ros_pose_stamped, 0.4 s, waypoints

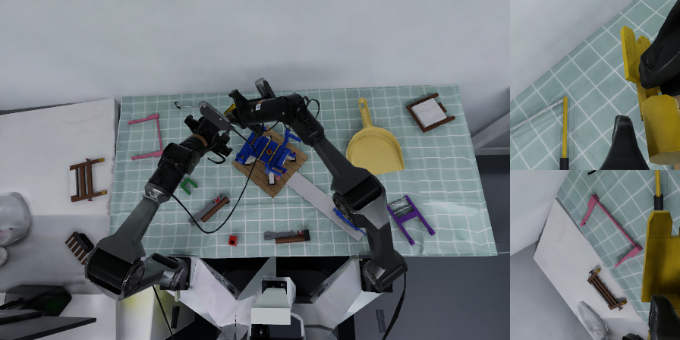R 416 115 244, 23 73 -64, -54 -45 -71, 10. L 382 144 252, 67 -25 -70, -58 -76 -29, 43. Camera 0 -11 1062, 30 6 -95, 1 -100 -6
right_pose: {position: {x: 0.4163, y: 0.1152, z: 0.2442}, orientation: {x: -0.853, y: 0.307, z: 0.018, w: 0.422}}
right_gripper: {position: 0.0096}
left_pose: {position: {x: 0.3818, y: 0.1443, z: 0.2518}, orientation: {x: -0.855, y: 0.346, z: -0.386, w: 0.011}}
left_gripper: {position: 0.0432}

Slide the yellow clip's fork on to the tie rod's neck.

right_pose: {position: {x: 0.4161, y: 0.1154, z: 0.2444}, orientation: {x: -0.853, y: 0.307, z: 0.017, w: 0.422}}
right_gripper: {position: 0.0000}
left_pose: {position: {x: 0.3827, y: 0.1454, z: 0.2520}, orientation: {x: -0.852, y: 0.350, z: -0.390, w: 0.017}}
left_gripper: {position: 0.0000}
